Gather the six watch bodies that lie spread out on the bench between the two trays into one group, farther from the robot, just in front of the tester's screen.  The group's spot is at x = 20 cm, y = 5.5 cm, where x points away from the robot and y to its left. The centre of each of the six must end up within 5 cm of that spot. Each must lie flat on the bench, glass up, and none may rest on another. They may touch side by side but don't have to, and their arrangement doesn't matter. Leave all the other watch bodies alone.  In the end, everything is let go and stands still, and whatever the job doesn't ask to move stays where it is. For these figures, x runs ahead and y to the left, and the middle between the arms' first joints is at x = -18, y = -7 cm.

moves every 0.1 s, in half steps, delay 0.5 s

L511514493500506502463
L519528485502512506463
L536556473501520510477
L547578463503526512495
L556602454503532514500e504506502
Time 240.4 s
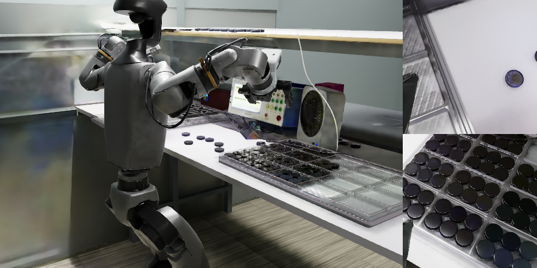C514 R542546502535561571589502454082e484535472 L467550637579560513520496402082e405543611

L558616450503534516500e509498509
L558620450501534516500
L558618452501532512500
L543610463503526512500
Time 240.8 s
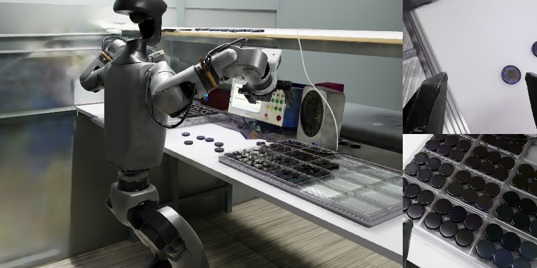C514 R542546502535561571589502454082e484535472 L471557634577564508513496401046e406544612

L530600470503520512500
L513564481501512508500
L503530490500506504500
L500506498
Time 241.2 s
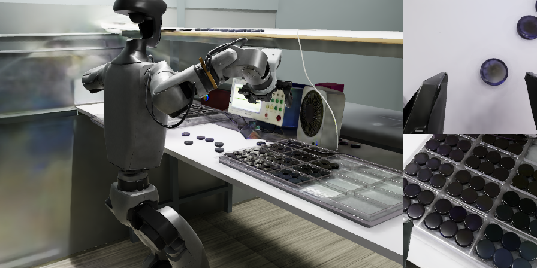C514 R542546502535561571589502454082e484535472 L481576626571570494494497400046e408545613

L504498500
L504496502
L506492502
L506492500
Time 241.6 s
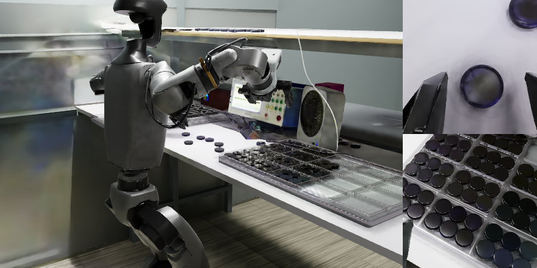C514 R542546502535561571589502454082e484535472 L486591621565575487483497401046e414548616

L504494500
hold
hold
hold
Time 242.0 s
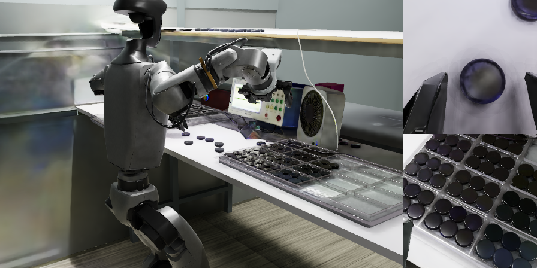C514 R542546502535561571589502454082e484535472 L486592621565575487484497401046e414548616

hold
hold
L500514500
L500528500
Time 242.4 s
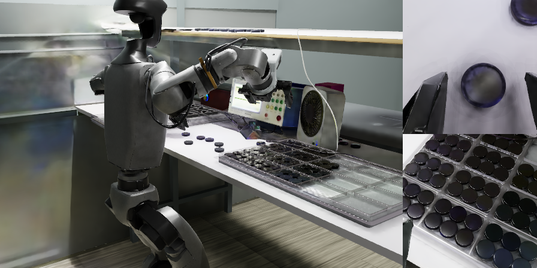C514 R542546502535561571589502454082e484535472 L486591621566574487483498401046e414549616

L500536500
L498536502
L496526500
L498516500
L498508498500500502472
L498508498500500502472
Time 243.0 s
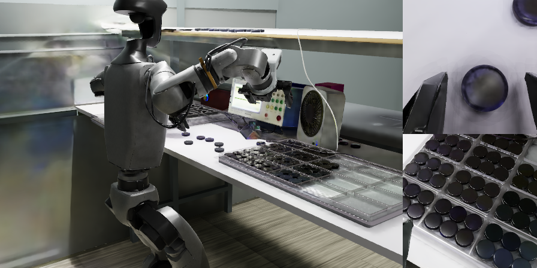C514 R542546502535561571589502454082e484535472 L487593621566574487483498401046e414550616

L498504498500500502485
L496502498500500502490
L496482498500500502490
L498462498498500502490
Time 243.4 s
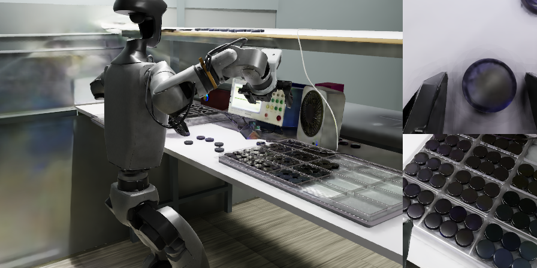C514 R542546502535561571589502454082e484535472 L487597621566574487483498401040e414552615

L520456503
L542462507
L567478515
L579496520495498508490
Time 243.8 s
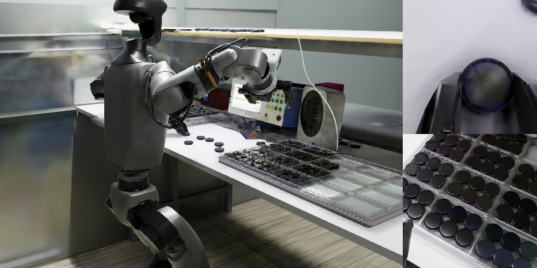C514 R542546502535561571589502454082e484535472 L486597621566574487483498401029e415552616

L594508527497498510490
L598518533499498512490
L596526537501496510490
L591530539503496508490
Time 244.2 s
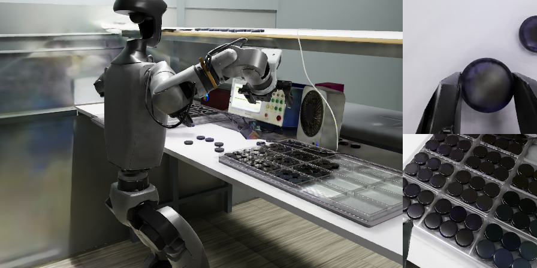C514 R542546502535561571589502454082e484535472 L493588623568572488482500402029e420550618

L576530536504496506490
L562526531504498504490
L532530524
L513528515
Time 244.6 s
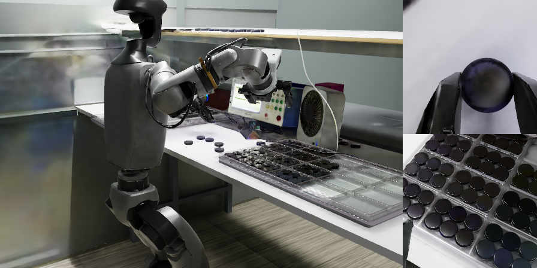C514 R542546502535561571589502454082e484535472 L512586626567573485481498402029e439553621

L503520508
L504516500
L504508498
L506500498
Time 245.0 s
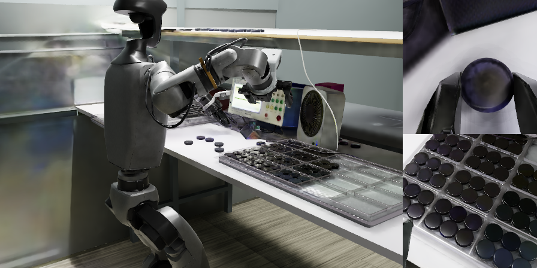C514 R542546502535561571589502454082e484535472 L525592630565575486482497402029e455553619

L506496498
L506496498
L506496498
L506494496
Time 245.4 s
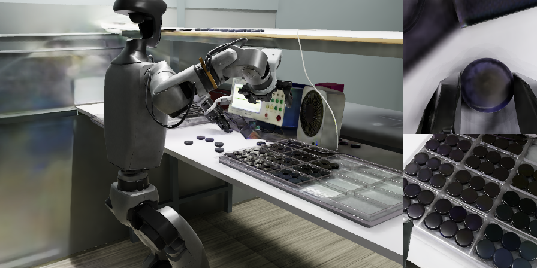C514 R542546502535561571589502454082e484535472 L526597631564575487483497401029e457554618

L504496498
L502496498
L502496498
L502496498
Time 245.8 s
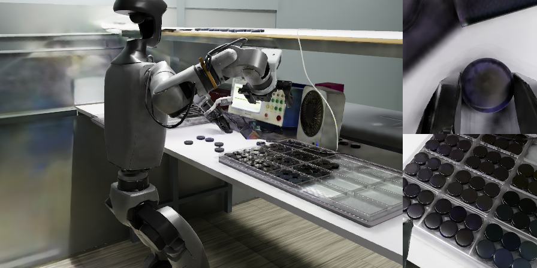C514 R542546502535561571589502454082e484535472 L526597631565575487483497401029e457554617

L502496500
hold
hold
hold
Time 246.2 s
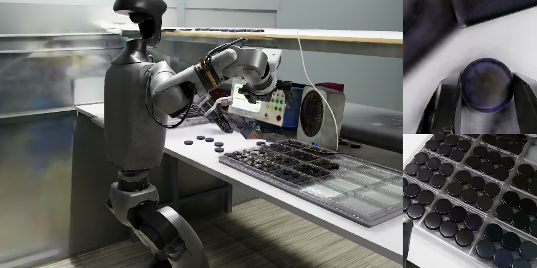C514 R542546502535561571589502454082e484535472 L526597631564575487482498402029e457554617

hold
L500500500500500500514
L500498500500500500511
L500480500500500498507
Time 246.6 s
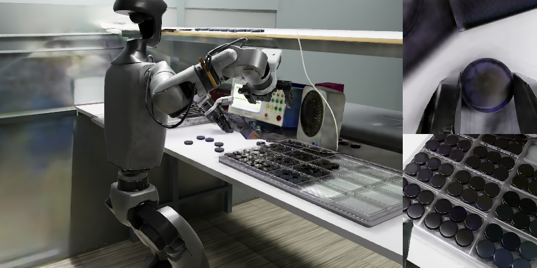C514 R542546502535561571589502454082e484535472 L526597631565575487482498402029e457554617

L500464500
L481460483500500500506
L462464467498500500506
L434476439
L420482422
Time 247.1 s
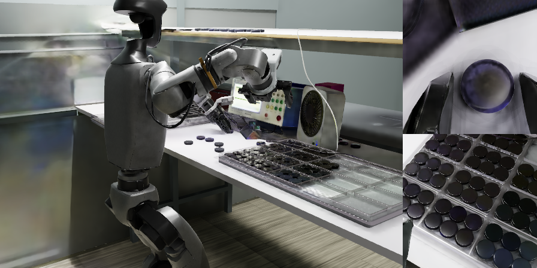C514 R542546502535561571589502454082e484535472 L526596631565575487482498402038e457554618

L412486413498504496500
L412488413500506496500
L425498430500504496500
L440504445
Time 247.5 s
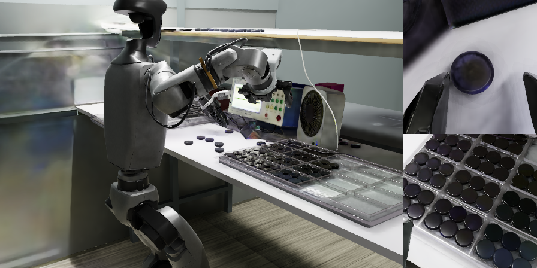C514 R542546502535561571589502454082e484535472 L522591628564576488482499402044e451554620

L466502473
L485498491
L496498502
L494504504
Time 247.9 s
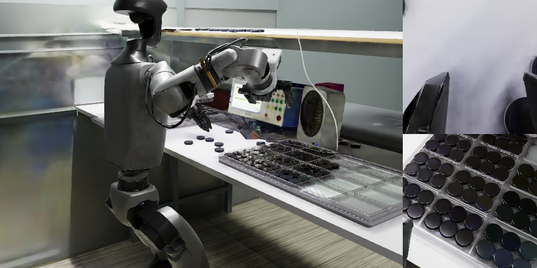C514 R542546502535561571589502454082e484535472 L504591612563576485480497402044e436559619

L494504504
L494504502
L498504500
hold
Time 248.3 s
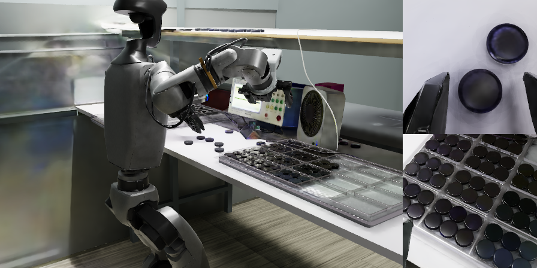C514 R542546502535561571589502454082e484535472 L501591608565574485479498402044e431562617

hold
hold
L500516502
L500528504
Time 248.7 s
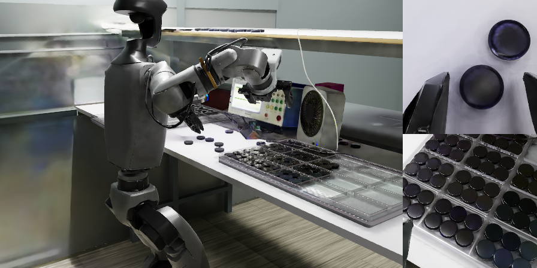C514 R542546502535561571589502454082e484535472 L500591609565575485480498402044e430562617

L500534504
L502530504
L502520502
L502514500
L502506498500502498474
L500506498500502500474
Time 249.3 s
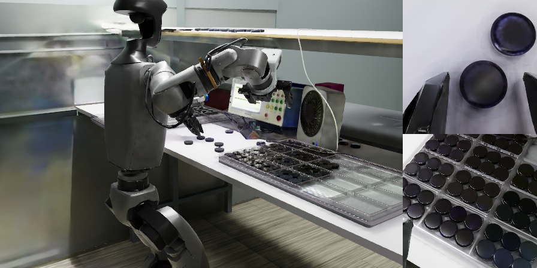C514 R542546502535561571589502454082e484535472 L500594609565575485481498402044e429562616

L496504496500502502485
L496502498500500502491
L496482498500500502491
L496462498500500502491
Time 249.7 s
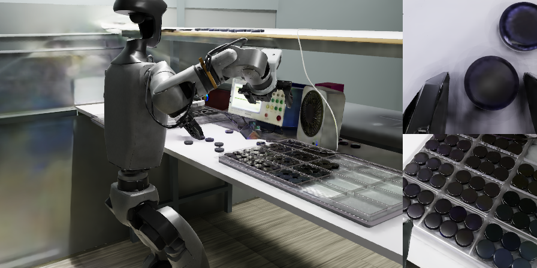C514 R542546502535561571589502454082e484535472 L500597610565574486481499402038e428563616

L527452508
L555454522
L586476536498496502490
L599500543498496506490
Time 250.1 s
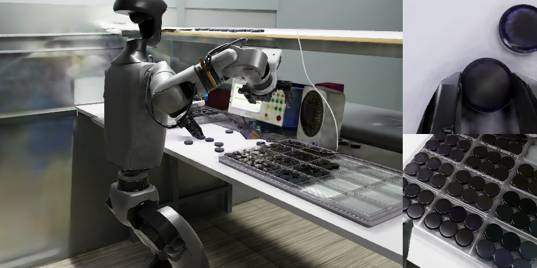C514 R542546502535561571589502454082e484535472 L500597609566574486480499402028e429563616

L595524547500494506490
L581538546502496506490
L546544529
L521536518
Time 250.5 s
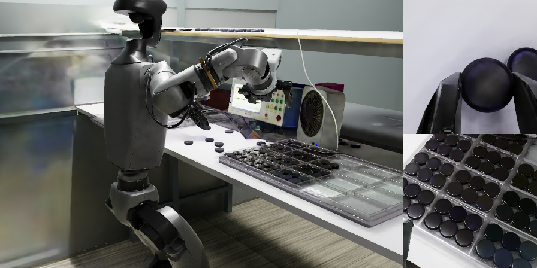C514 R542546502535561571589502454082e484535472 L507588612567573486480500402028e436560618

L506524506
L506516498
L506508498
L506500496
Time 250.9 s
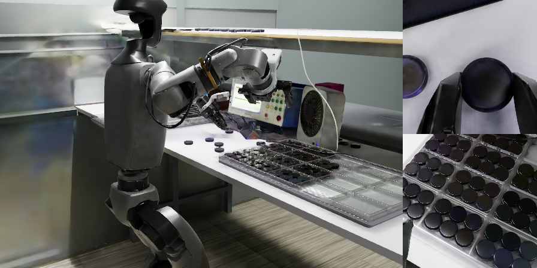C514 R542546502535561571589502454082e484535472 L523592618565575486482497402028e451557618

L504498496
L504498496
L504498496
L504498496
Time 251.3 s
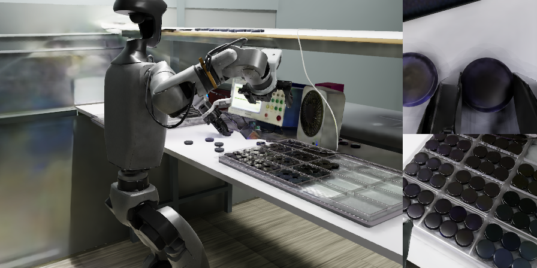C514 R542546502535561571589502454082e484535472 L524597620564575487483498401028e452559617

L502498498
hold
hold
hold
L502498500500500500514
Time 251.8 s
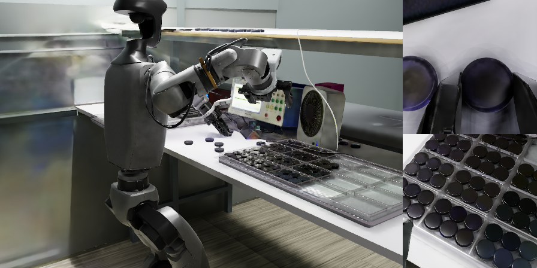C514 R542546502535561571589502454082e484535472 L524597620565575487483498402028e452559617

L502496500500500500512
L500478500500498500507
L500462502
L483458487500500498506
L466462473500502496506
L440472449498506496500
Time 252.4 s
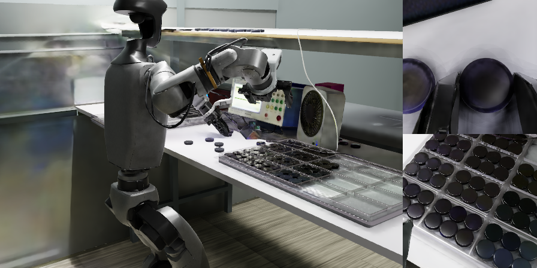C514 R542546502535561571589502454082e484535472 L524597619565575487482498402038e453558617

L423476434498506498500
L409480423498508496500
L402480418500508496500
L401490424502508496500
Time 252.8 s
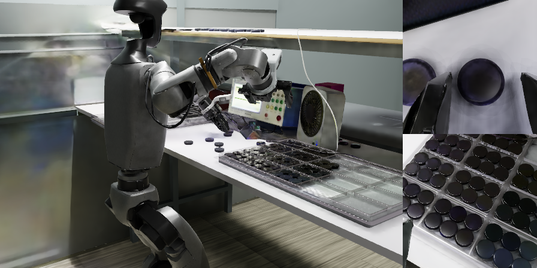C514 R542546502535561571589502454082e484535472 L521592618564576487482499402043e450558618

L407496429502508496500e430526475
L424506442502506498500e429508481
L440510447500506498500
L468506466496504496500
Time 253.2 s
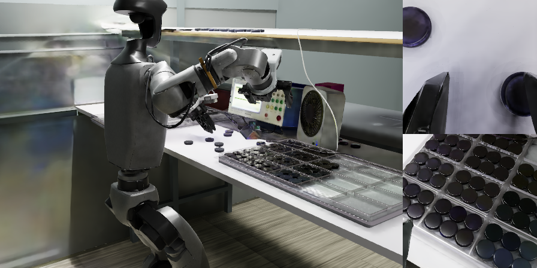C514 R542546502535561571589502454082e484535472 L508591607563576484479497402044e440563617

L487502485
hold
L496502498
L496502498
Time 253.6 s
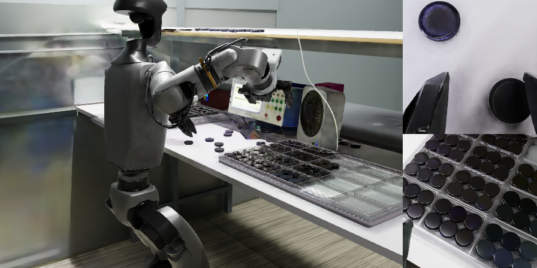C514 R542546502535561571589502454082e484535472 L492591596563576483475499403044e429568613

L494504498
L494504496
L498502498
hold
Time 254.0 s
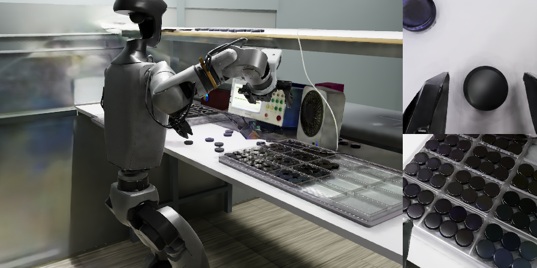C514 R542546502535561571589502454082e484535472 L490591593565574482474499403044e425568611

hold
hold
hold
L500514500
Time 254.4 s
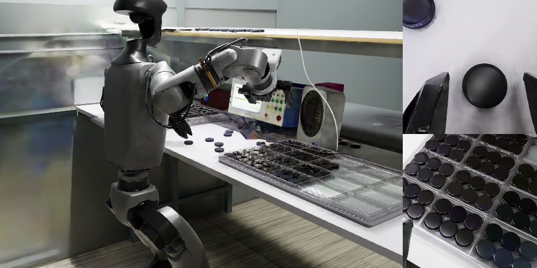C514 R542546502535561571589502454082e484535472 L490591593565574482474499403044e424568611

L500528500
L502532502
L502528502e482484505
L502520502e487482509
L500514500
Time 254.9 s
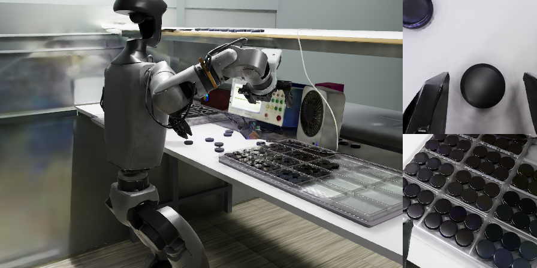C514 R542546502535561571589502454082e484535472 L490592593564574481474498403044e424568611

L502506498500500500474
L498506500502500502474
L496504500502502502485
L494502498500502502490
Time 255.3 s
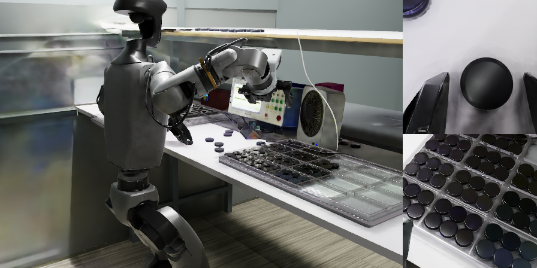C514 R542546502535561571589502454082e484535472 L490596593564575481475498403044e421567611

L494482498500502502490
L496462498500500502490
L513456517
L528462534e528462534
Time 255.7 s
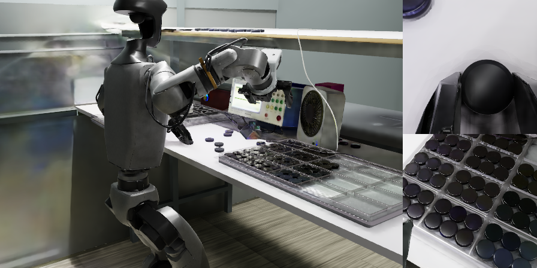C514 R542546502535561571589502454082e484535472 L490597593565574482475499403029e421565612

L547476566500494502490e533454539
L562482579498492502490
L577492592496492500490
L580500610500490502490
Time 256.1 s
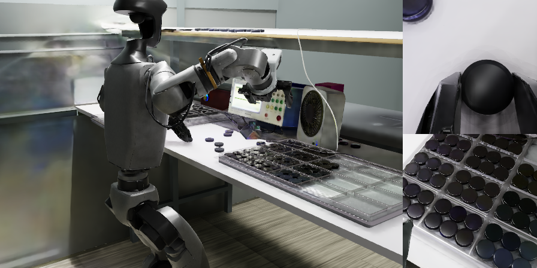C514 R542546502535561571589502454082e484535472 L490593593564574481474498403029e423564613

L578510612502490502490
L574516608502490500490
L560522589502492500490
L549522574504494500490
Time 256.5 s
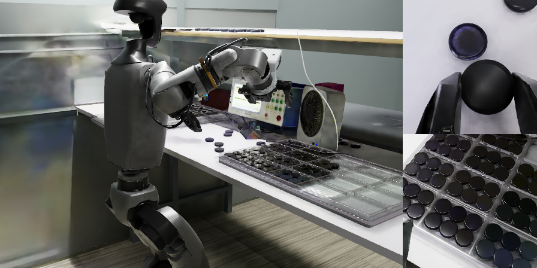C514 R542546502535561571589502454082e484535472 L500588604565574482475498403029e430558619

L529522546504496498490
L514522527504498496490
L507514513
L508510507
